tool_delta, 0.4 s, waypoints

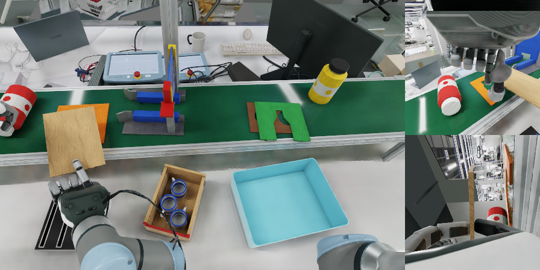R -314 590 300, -34 -22 92, -20 97 16, 3, tips -25 110 199, -22 129 203, -33 93 138, -54 91 136, -77 93 132. L -480 503 327, 0 100 1, 44 -1 90, 21, tips 4 109 195, 7 149 198, 21 107 130, 41 110 127, 63 116 119. Camera 825, 4 83 56, 100 -5 0

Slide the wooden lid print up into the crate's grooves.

R504493500502497501497i500500500m500500500r500500500 L500500500500500500506t500500500i500500500m500500500l500500500
